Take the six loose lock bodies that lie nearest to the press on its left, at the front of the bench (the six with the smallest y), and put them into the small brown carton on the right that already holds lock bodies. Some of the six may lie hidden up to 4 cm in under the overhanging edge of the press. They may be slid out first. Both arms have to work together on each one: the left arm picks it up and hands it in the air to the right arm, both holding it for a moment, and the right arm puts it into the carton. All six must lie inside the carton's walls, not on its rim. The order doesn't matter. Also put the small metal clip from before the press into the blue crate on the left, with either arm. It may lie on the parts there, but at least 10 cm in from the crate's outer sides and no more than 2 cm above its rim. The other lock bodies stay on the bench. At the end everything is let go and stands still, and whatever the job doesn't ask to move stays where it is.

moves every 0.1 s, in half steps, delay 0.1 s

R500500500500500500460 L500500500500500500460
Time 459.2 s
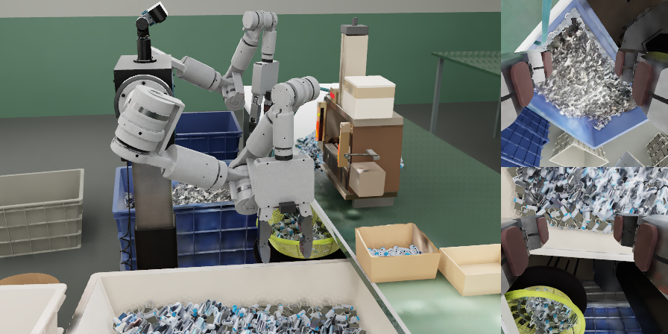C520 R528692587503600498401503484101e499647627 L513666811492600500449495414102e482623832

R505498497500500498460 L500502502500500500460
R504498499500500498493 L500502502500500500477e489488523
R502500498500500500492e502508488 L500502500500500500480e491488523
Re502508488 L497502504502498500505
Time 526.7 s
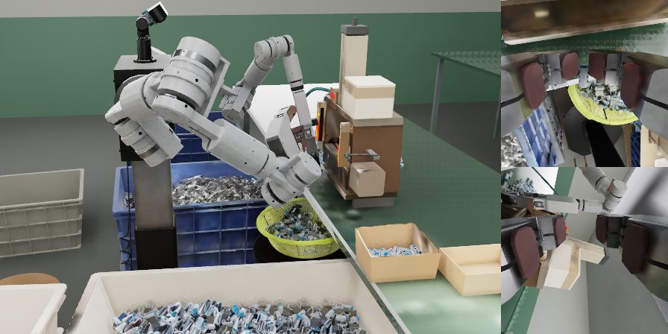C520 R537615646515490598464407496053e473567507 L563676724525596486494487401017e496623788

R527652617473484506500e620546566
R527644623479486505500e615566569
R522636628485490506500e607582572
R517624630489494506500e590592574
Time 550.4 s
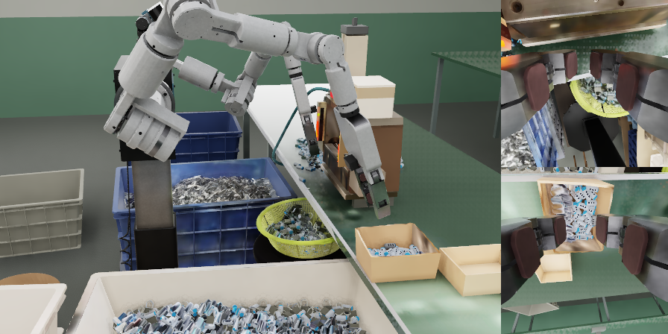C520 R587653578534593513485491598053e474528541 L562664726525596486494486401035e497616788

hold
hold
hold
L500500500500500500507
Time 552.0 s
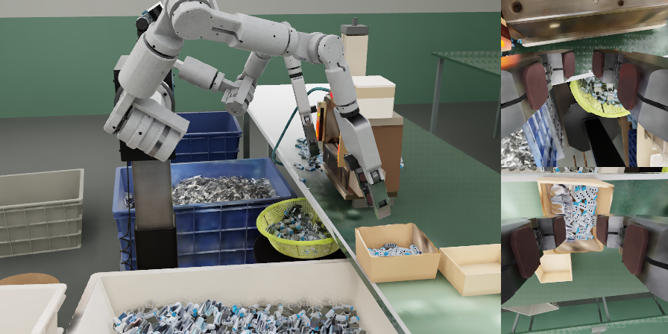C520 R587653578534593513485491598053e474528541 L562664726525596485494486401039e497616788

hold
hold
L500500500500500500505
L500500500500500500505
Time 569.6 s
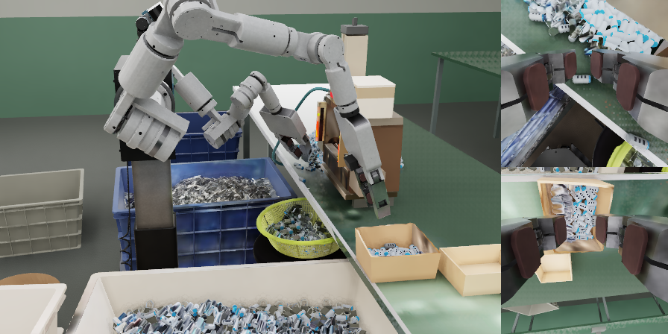C520 R587653578534593513485491598051e474528541 L556684772541579546573502432034e485649778

L500500500500500500505
hold
hold
hold
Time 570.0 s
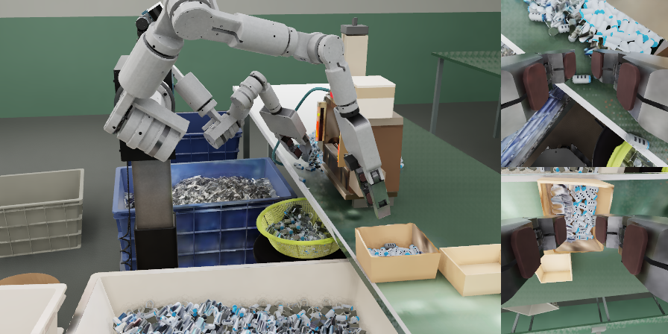C520 R587653578534593513485491598052e474528541 L556684772541579546573502432033e485649778

L500500500500500500507
hold
hold
hold
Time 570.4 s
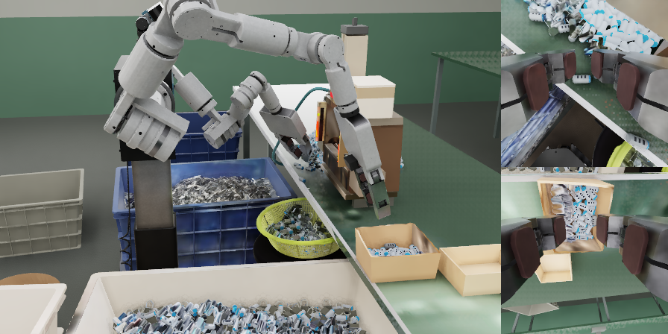C520 R587653578534593513485491598053e474528541 L556684772541579546573502432033e485649778

L500500500500500500506
hold
hold
hold
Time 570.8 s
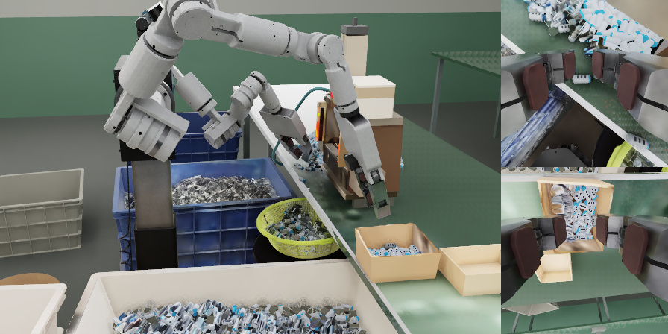C520 R587653578534593513485491598051e474528541 L556684772541579546573502432034e485649778

L500500500500500500507
hold
hold
hold
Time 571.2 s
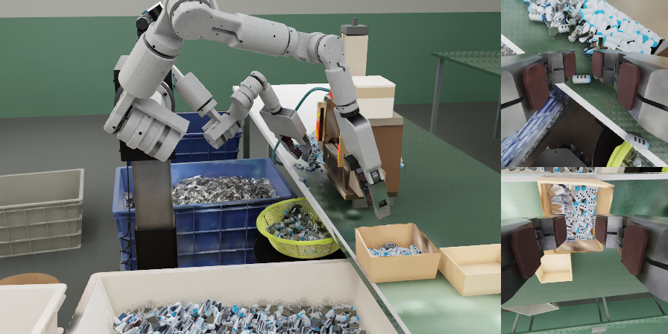C520 R587653578534593513485491598052e474528541 L556684772541579546573502432033e485649778

L500500500502500500508
hold
hold
L500502500500500500483
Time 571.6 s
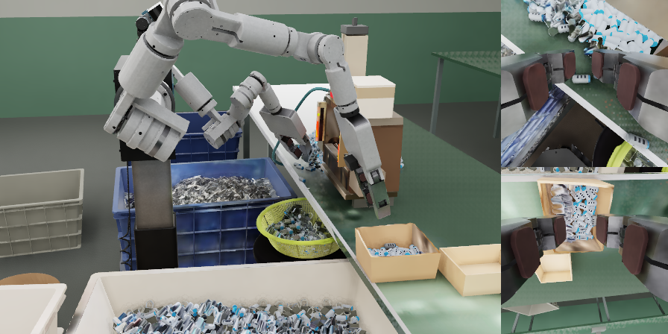C520 R587653578534593513485491598053e474528541 L556684772541579546573502432034e485649778

L500504500500500500487
L496514499
L492524501
L493520503
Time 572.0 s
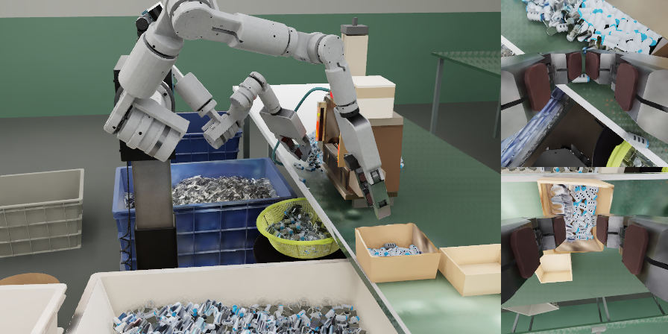C520 R587653578534593513485491598052e474528541 L556685771541579546573502431018e484650778

L500514502e487518492
L504514501e488518488
L500514500
L498510500
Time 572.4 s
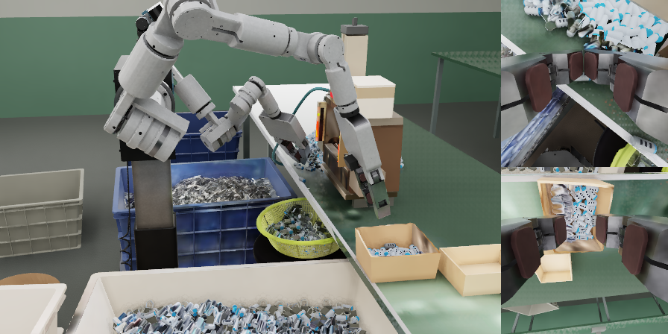C520 R587653578534593513485491598051e474528541 L556688772541578546573502432017e482653778

L500508500
L500508500
L500508500
L500506500e489512490
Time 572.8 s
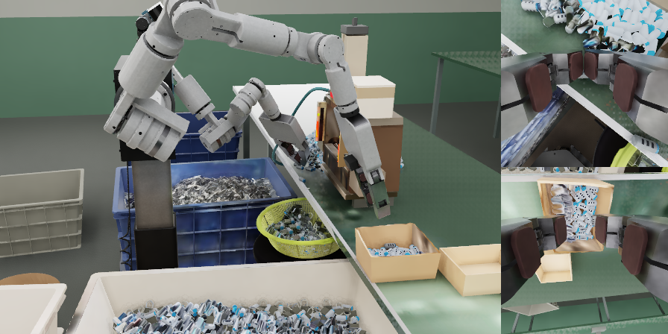C520 R587653578534593513485491598052e474528541 L556689771541579546573502431017e481654777

L499504492e491510480
L495504479
L497502477
L497502477
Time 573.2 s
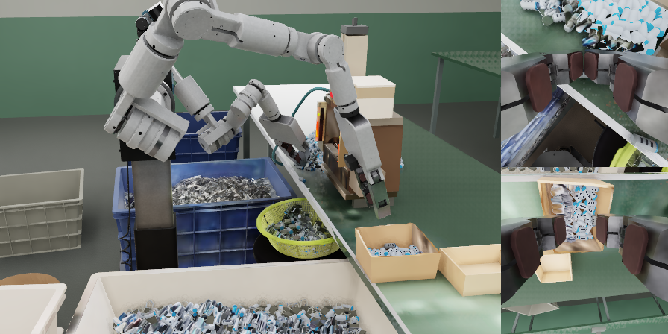C520 R587653578534593513485491598053e474528541 L556690770541578546573502432017e480655775

L497500477
L497500477
L497502477
L497502477
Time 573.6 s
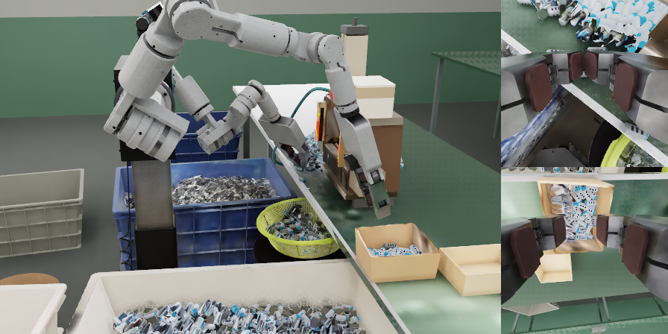C520 R587653578534593513485491598052e474528541 L555690765541578546573502432017e480654771

L498500486
L498500488
L498502486
L498502486
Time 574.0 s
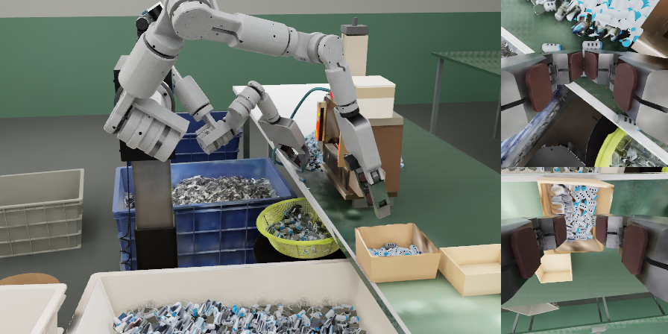C520 R587653578534593513485491598051e474528541 L555690762541578546573502432017e480654769

L499498492
L500496498
L500490500
L500482500
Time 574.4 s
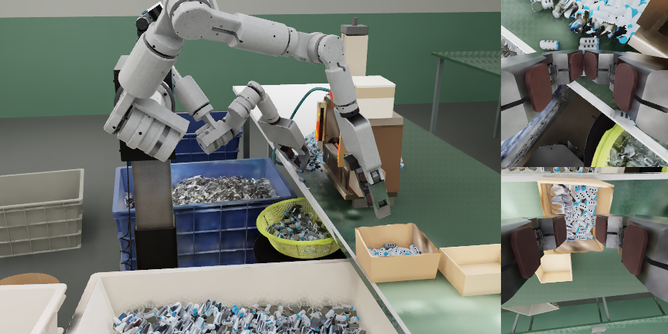C520 R587653578534593513485491598052e474528541 L554690760541579546573502431017e480653767

L500476498500500500521
L500472498500500500521
L502480498500500500505
L502488498
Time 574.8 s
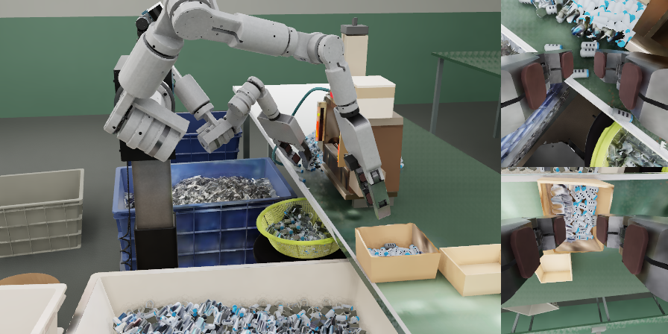C520 R587653578534593513485491598053e474528541 L554686760541579546573502432040e481651766

L500490498
L500496498
L500500500500500500506
L500500500500500500505
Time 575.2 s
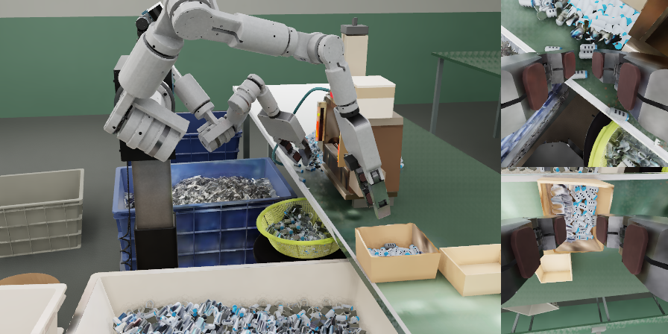C520 R587653578534593513485491598051e474528541 L554684759541579546573502432038e482650765

hold
hold
L500500500500500500505
L500500500500500500505
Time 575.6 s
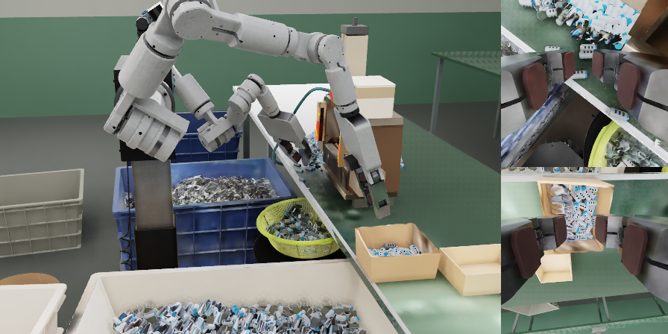C520 R587653578534593513485491598052e474528541 L554684760541579546573502432038e482650765

hold
hold
L500500500500500500507
hold
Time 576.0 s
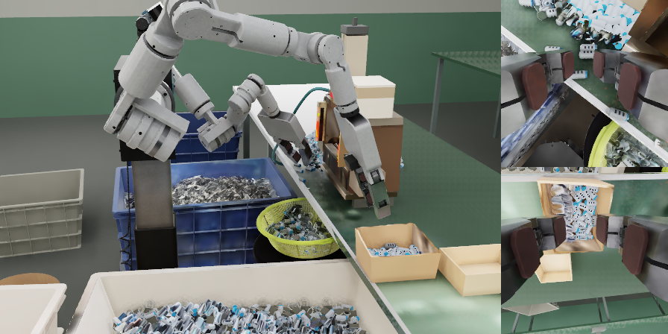C520 R587653578534593513485491598053e474528541 L554684759541579546573502432040e482650765

hold
hold
L500500500500500500508
hold
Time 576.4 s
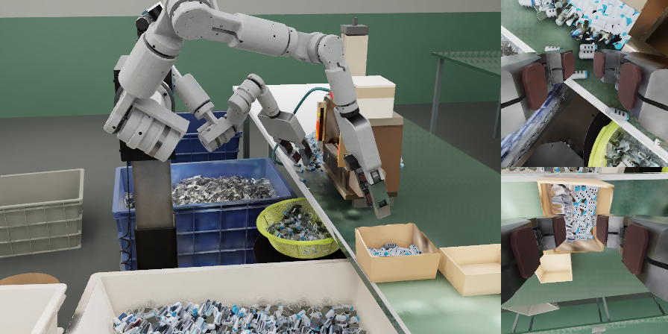C520 R587653578534593513485491598052e474528541 L554684759541579546573502432040e482650765

hold
hold
L500500500500500500507
hold
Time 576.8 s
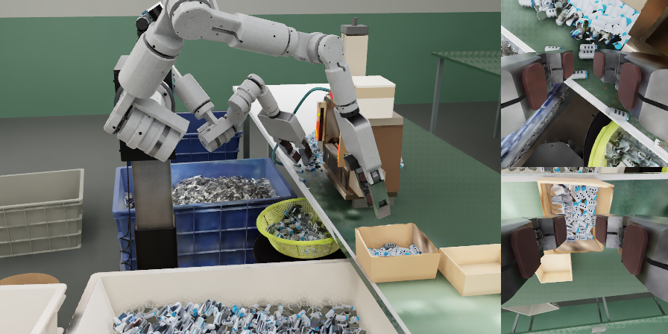C520 R587653578534593513485491598051e474528541 L554684759541579546573502432040e482650765

hold
L500500500500500500505
hold
hold
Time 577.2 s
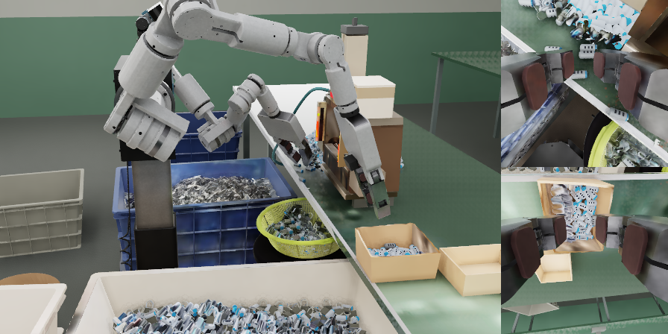C520 R587653578534593513485491598052e474528541 L554684759541579546573502432039e482650765

hold
L500500500500500500506
L500500500500500500506
hold
